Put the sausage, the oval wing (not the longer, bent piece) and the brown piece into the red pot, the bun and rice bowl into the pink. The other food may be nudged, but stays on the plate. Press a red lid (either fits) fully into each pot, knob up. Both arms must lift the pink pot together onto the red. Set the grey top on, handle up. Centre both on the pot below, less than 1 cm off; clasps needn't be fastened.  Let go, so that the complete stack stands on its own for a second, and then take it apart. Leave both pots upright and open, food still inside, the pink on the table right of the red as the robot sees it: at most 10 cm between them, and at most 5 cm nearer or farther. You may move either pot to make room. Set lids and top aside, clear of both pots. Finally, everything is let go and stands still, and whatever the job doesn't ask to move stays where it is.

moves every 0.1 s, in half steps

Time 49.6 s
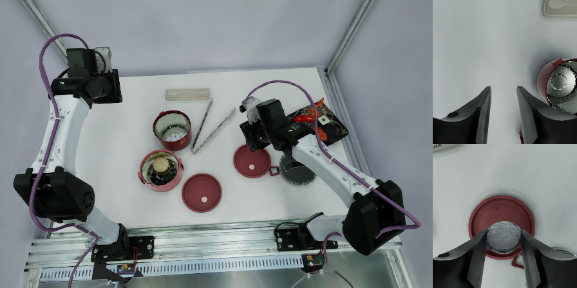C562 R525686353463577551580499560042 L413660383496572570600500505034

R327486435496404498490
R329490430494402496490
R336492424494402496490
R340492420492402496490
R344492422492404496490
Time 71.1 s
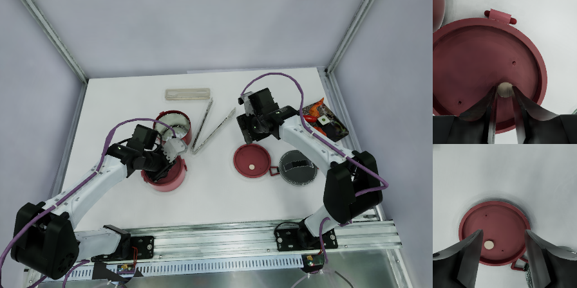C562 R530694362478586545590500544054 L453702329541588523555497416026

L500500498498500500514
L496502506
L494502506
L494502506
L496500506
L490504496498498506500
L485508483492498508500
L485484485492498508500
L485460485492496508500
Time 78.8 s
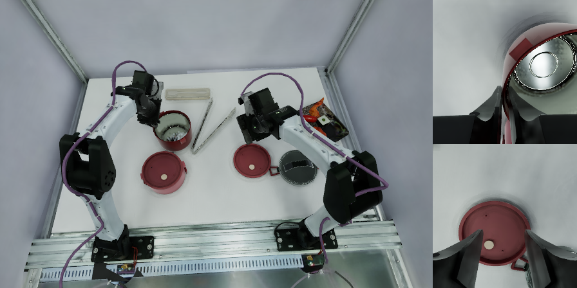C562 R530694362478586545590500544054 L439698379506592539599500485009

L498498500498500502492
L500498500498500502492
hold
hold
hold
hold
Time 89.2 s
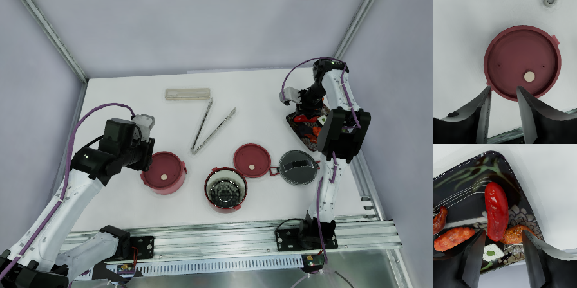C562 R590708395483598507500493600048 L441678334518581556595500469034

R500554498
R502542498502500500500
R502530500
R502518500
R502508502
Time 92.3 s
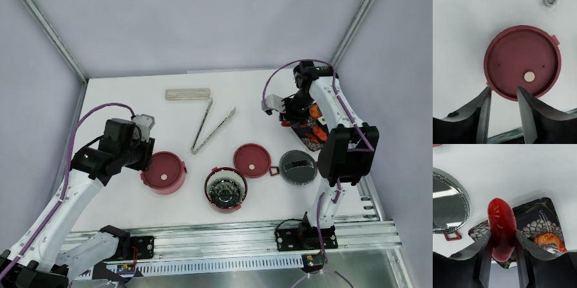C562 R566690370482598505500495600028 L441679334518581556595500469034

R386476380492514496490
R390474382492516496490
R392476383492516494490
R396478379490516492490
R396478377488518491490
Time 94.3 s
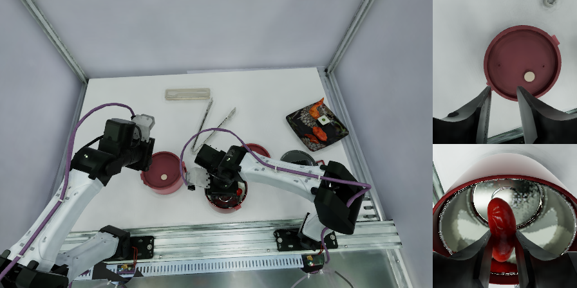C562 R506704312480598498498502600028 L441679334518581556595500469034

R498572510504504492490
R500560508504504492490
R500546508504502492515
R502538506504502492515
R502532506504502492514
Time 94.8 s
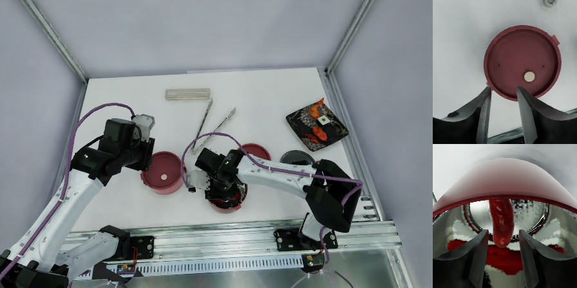C562 R506709312480598498498501600041 L441679334518581556595500469034

R502532506502502492500
R504532504502502490500
R506532504502502490500
R506528502502502490500
R506518504502502494500
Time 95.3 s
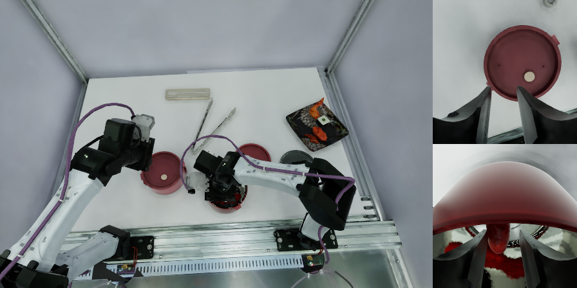C562 R506712312484599498498501600041 L441679334518581556595500469034

R502508504
hold
hold
hold
hold
R523470487494500490500
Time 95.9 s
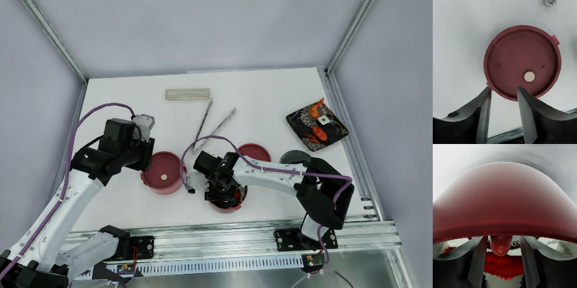C562 R506713313484599500499500600041 L441679334518581556595500469034

R545442474489500479500
R541392478489500483500
R523350487494502492500
R504328500500500504500
R502326508504500510500
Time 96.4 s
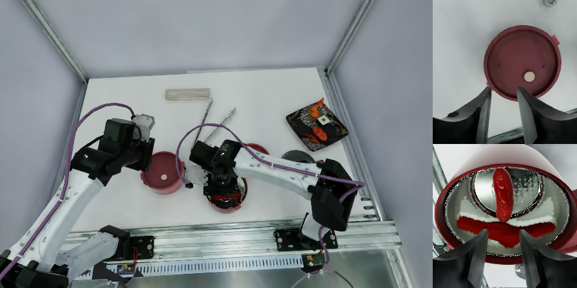C562 R506695313488599498499502600041 L441679334518581556595500469034

R535362528502510508500
R566396547500518508500
R617442574498536504500
R640468587496546504500
R650490589496552506506
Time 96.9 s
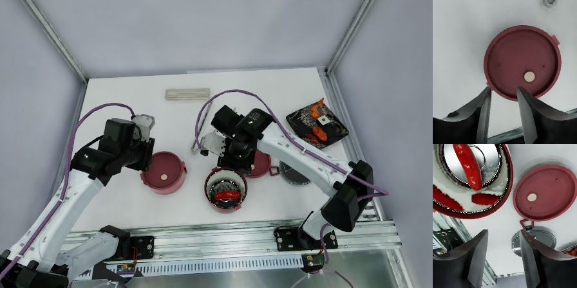C562 R522681328485599504523499597042 L441679334518581556595500469034

R652508586494554506506
R646516583492556506507
R638516587496556508500
R634518593498556510500
R631528597496556510500
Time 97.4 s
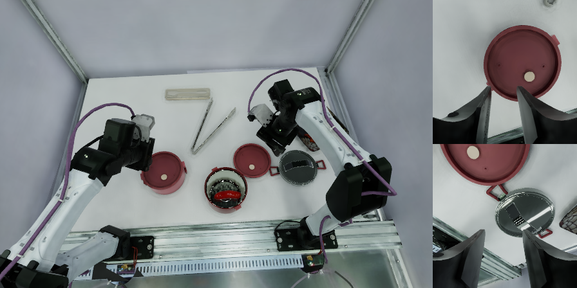C562 R554686345488599506564503577049 L441679334518581556595500469034

R629528600496558510505
R627520606499560512505
R625514608503558512505
R627514606504558510500
R625518608506550510500
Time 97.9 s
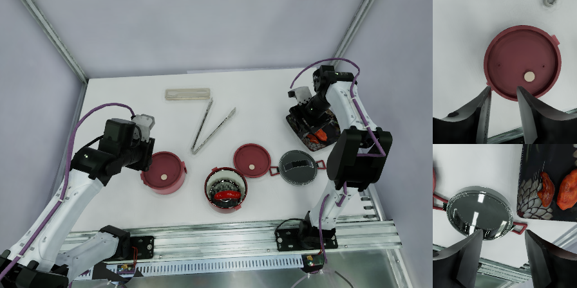C562 R582693365489599508590506544055 L441679334518581556595500469034

R623522610508542508500
R600528591508530508500
R580534574508520506500
R542534536502510508500
R515528519500504508500
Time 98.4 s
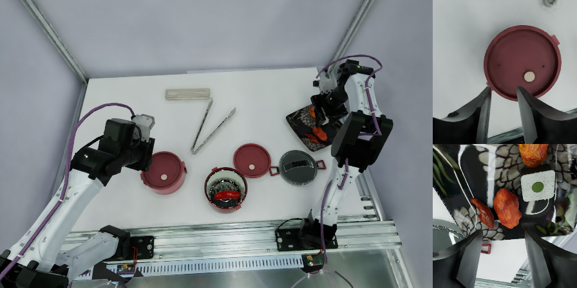C562 R602702380490599511596507526055 L441679334518581556595500469034

R500512508502502508500
R498498508506500506500
R498492508506500506500
R498492506506500506500
R498492504504500506500
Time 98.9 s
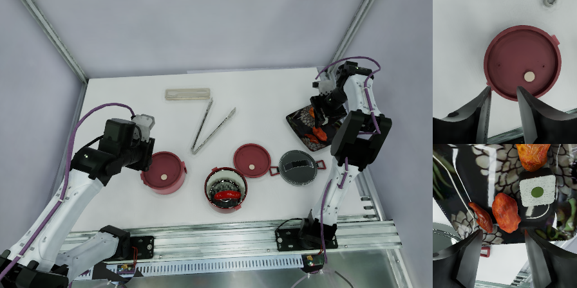C562 R602704380490599511596507526055 L441679334518581556595500469034

R496492504504500506500
R498492504504500506500
R498492504
R500492502
R502494502
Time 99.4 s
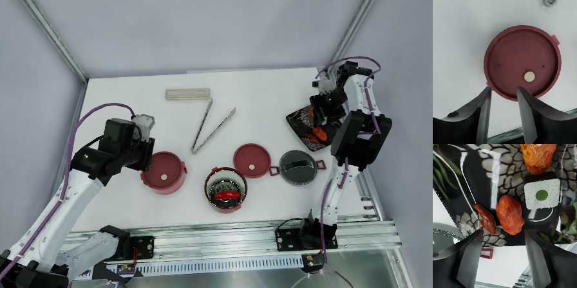C562 R601703381487598512596510526055 L441679334518581556595500469034

R502494502
R502494502
R502494502
R500496500
hold
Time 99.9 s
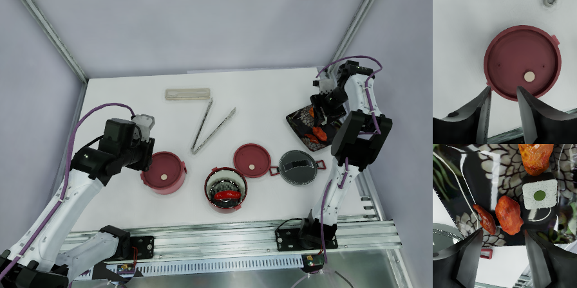C562 R601703381487598513596510526055 L441679334518581556595500469034

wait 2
R508514502504500498500
R516530509508500496500
R514550503506500496500
R512558497504500498500
R506550496502500498500
R504540498
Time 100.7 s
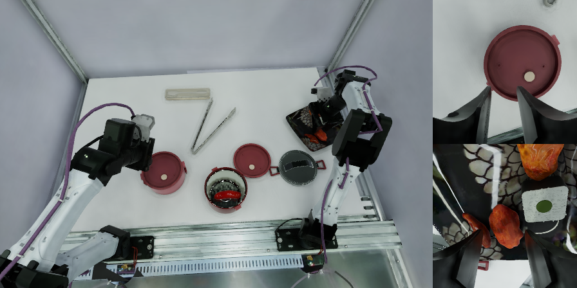C562 R602712379486598512596510525055 L441679334518581556595500469034

R502528502
R502522500502498498500
R504508502
R504504504
R502504502
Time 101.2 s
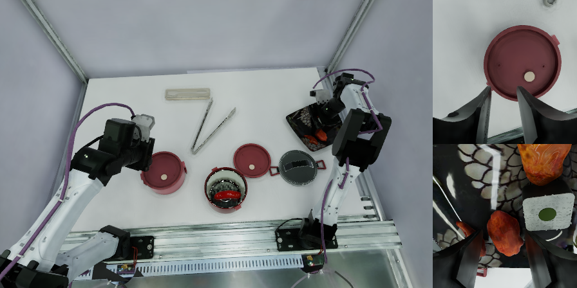C562 R602715379486598512596510526055 L441679334518581556595500469034

R502504502
R502504502
R502504502
hold
R500502496
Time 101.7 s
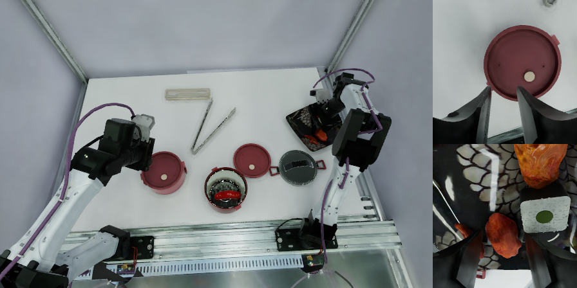C562 R602715380487598513596510526055 L441679334518581556595500469034

R500502496
hold
hold
hold
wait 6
R502498500500500498460
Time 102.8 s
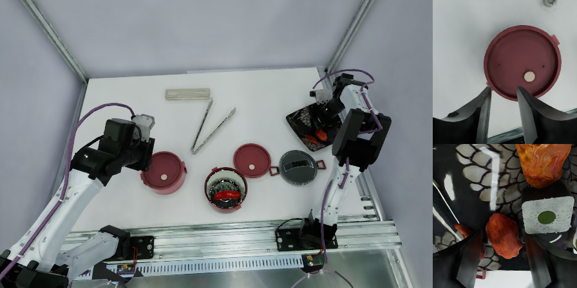C562 R602716379487598512596510526049 L441679334518581556595500469034

R502498500500500498460
R502498500500502500460
R502498500500502500460
R500498500500502500460
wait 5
R497476488496500502490
R493454478492500504490
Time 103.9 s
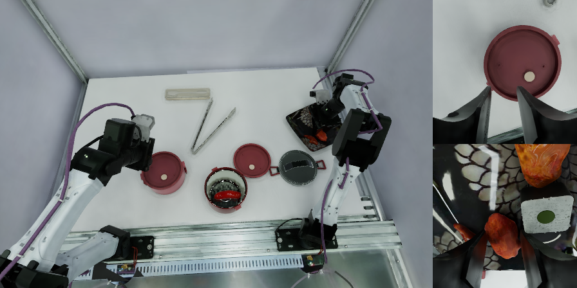C562 R602716379487598512596510526043 L441679334518581556595500469034

R495430488496502502490
R496410502502504500490
R480406501508506498490
R462410490510508496490
R428424458506508498490
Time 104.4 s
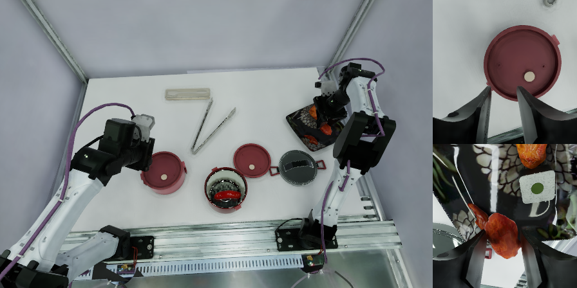C562 R601701378489598516597507523043 L441679334518581556595500469034

R397438435504506500490
R364454415502504500490
R354462411504506500490
R356466413506508498490
R360468413508512498490
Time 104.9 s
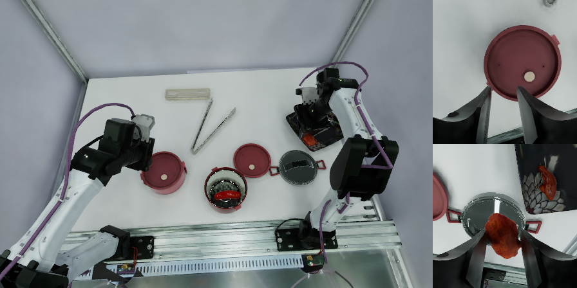C562 R575690359489598517597506524043 L441679334518581556595500469034

R364470415508514496490
R364472415506516496490
R364472417506516496490
R368476413506516494490
R370480410504516494490
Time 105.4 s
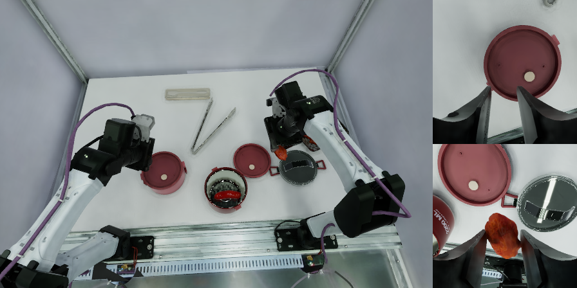C562 R546681342490596525597504525043 L441679334518581556595500469034

R374480408504516494490
R372482414506516496490
R368482421508516498490
R355488431512512503490
R345498440516508507490
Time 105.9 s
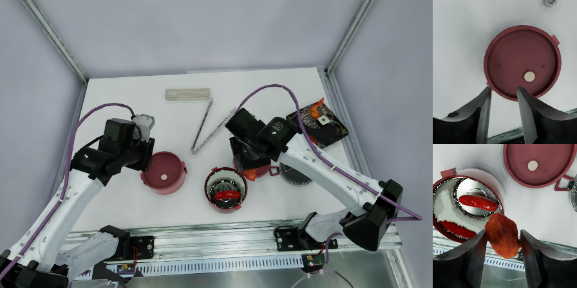C562 R518676323487594531596504528043 L441679334518581556595500469034

R370544454510506502490
R398578467506504498490
R438594493506508498490
R466604506506508498490
R481606511504506496490
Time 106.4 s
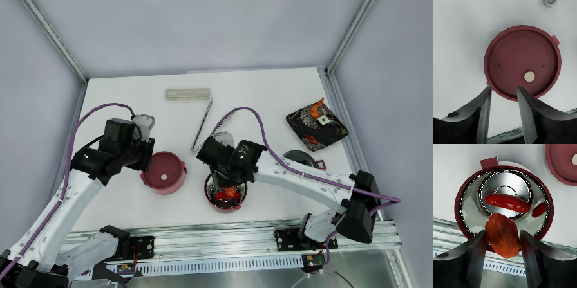C562 R506688315487594531596503528043 L441679334518581556595500469034

R487606511504504496490
R490594509504502496490
R492586506502502494490
R492568506502500494490
R494556506502500494490
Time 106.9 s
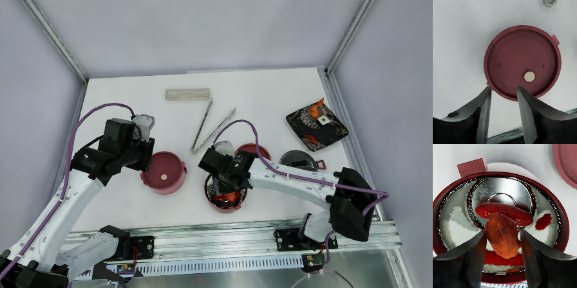C562 R506701315489595531596502527043 L441679334518581556595500469034

R494542504502500494514
R496532504502500494513
R496528504502500494513
R498528502502500492500
R498528502502500492500
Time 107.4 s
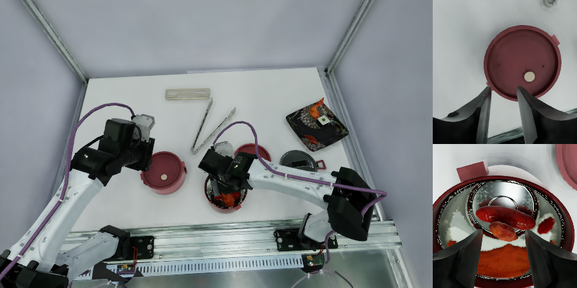C562 R506702315489594531596503527055 L441679334518581556595500469034

R500528502502500492500
R500526500500500492500
R502516502
R500504502
hold
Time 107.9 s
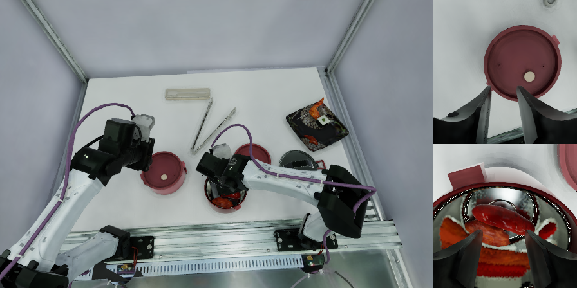C562 R506706315493595531596499527055 L441679334518581556595500469034

hold
hold
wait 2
R521474489496500492500
R541448478491500482500
R531400483493496486500
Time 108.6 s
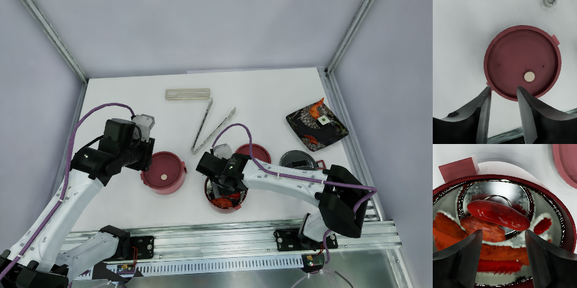C562 R508703314496595530596495526055 L441679334518581556595500469034

R508360492498492496500
R504354508502482506500
R513366517502472510500
R566410539498466508500
R605442561496464506500
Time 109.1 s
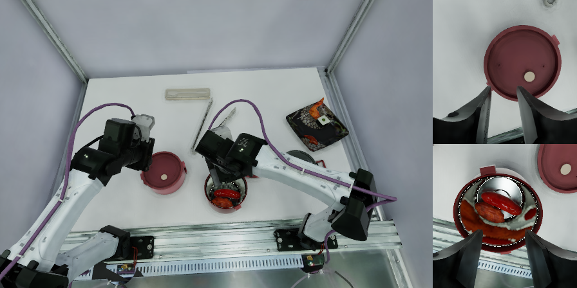C562 R508681320488594533594500535055 L441679334518581556595500469034

R638478575494464504500
R647504569494458502500
R637522563494452504494
R625528568496448508494
R620526574498448510494
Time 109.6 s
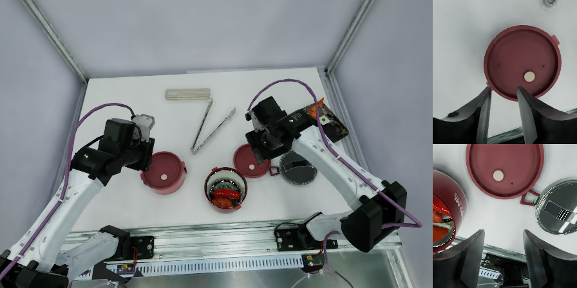C562 R540683336487596526590500543050 L441679334518581556595500469034

R620524580499446512500
R620528582497448512500
R622536584495448512500
R620530592497452514495
R621520596501454514495
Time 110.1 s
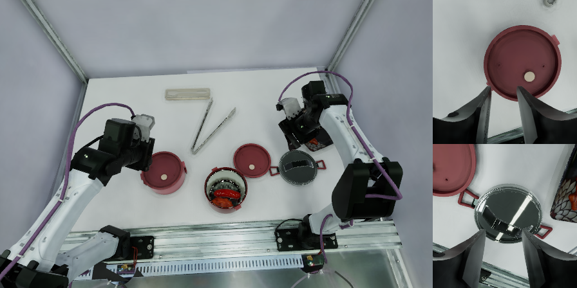C562 R570691353482597518582504557046 L441679334518581556595500469034

R617518598505462514495
R613524596505468514500
R588534576505476514500
R567540559503482512500
R531538528501486514500
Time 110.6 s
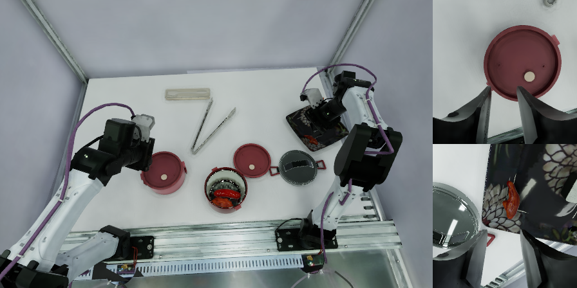C562 R593699368480597515577506564043 L441679334518581556595500469034

R505530516501488514500
R494512510505490514500
R492502510505492514500
R490500507505494514500
R488500505505496514500
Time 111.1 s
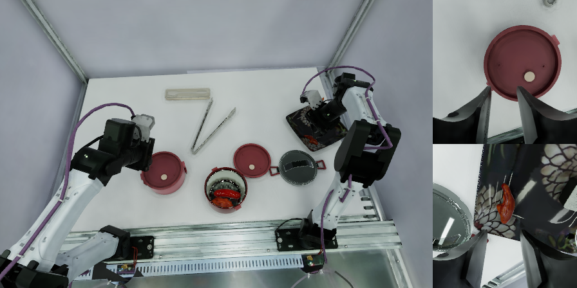C562 R594702369479597514574507566043 L441679334518581556595500469034

R488498505503496514500
R488500505503496512500
R488500503503496512500
R492498504502498508500
R496498502502500506500
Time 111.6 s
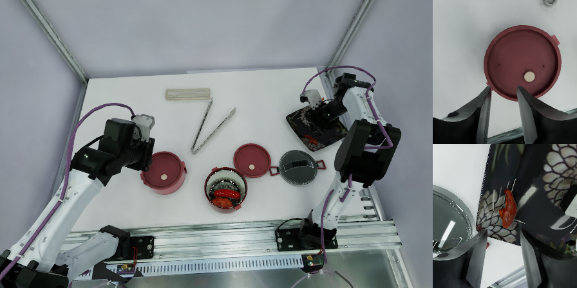C562 R593702370474595515573509568043 L441679334518581556595500469034

hold
hold
hold
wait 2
R505516512504500498500
R511532523508500496500
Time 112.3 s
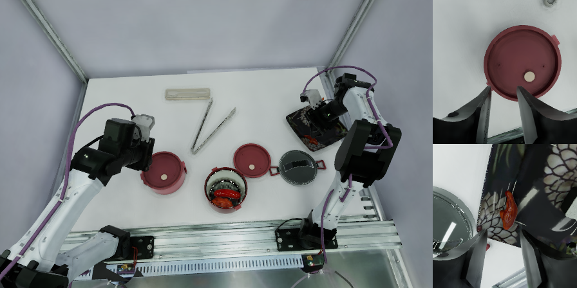C562 R592703371473595516573509568043 L441679334518581556595500469034

R509552518506500496500
R508570508502500498500
R502570494496500500500
R502562492
R502542494
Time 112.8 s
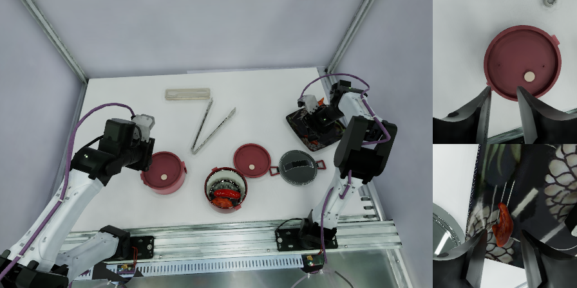C562 R593712371472595516573510568043 L441679334518581556595500469034

R502530494500500498500
R502520496
R502516494
R500516492
R500516490
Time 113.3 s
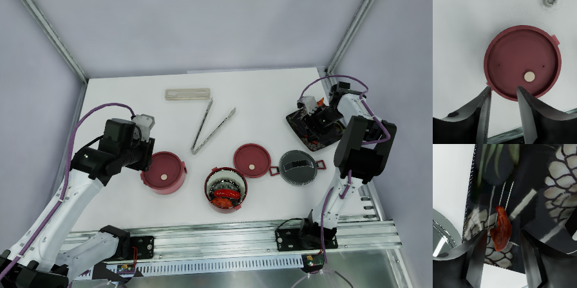C562 R593714372473595517573509568043 L441679334518581556595500469034

R500514490
R500514490
R500512492
R502506496
hold
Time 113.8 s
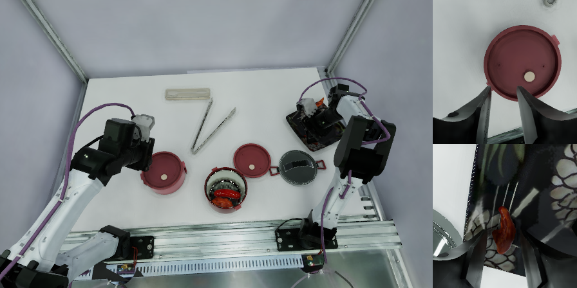C562 R593715371472595516573510568043 L441679334518581556595500469034

hold
hold
hold
R502500498498500500460
R502500498498500500460
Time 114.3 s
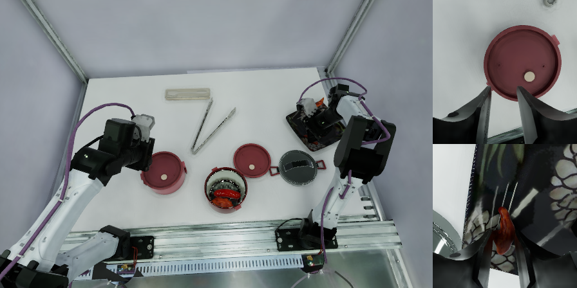C562 R593715371472595516573510568028 L441679334518581556595500469034

R502500498498500500471
R502500498498500500473
R500500500498500500473
R500498500498500500473
hold
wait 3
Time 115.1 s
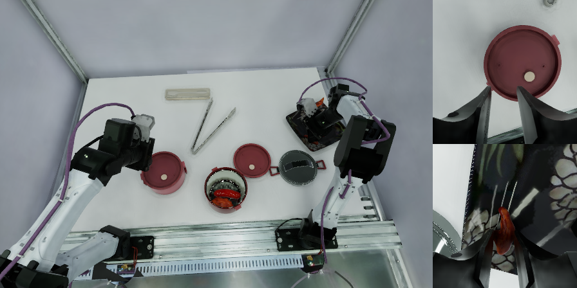C562 R593715371472595515573510568027 L441679334518581556595500469034

hold
hold
R498476490496500500490
R495454480492502502490
R495430486494502502490
R494414494500504500490
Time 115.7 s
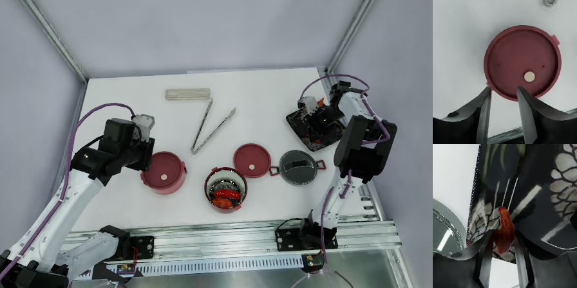C562 R593711370473595512573512568027 L441679334518581556595500469034

R475408487504508498490
R457408474506510498490
R421406444506512496490
R384408422506510496490
R357422395500508496490
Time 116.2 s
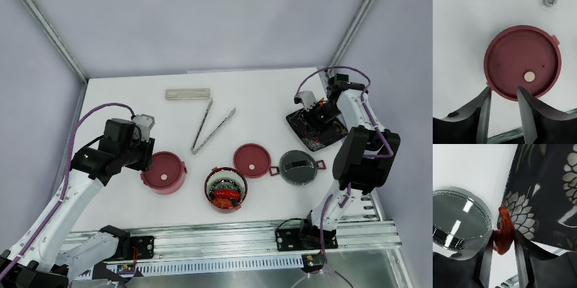C562 R583698363476596515574508566027 L441679334518581556595500469034

R349432388500510496490
R353442387498512496490
R359450387498516496490
R361452389500516494490
R365454387500516494490
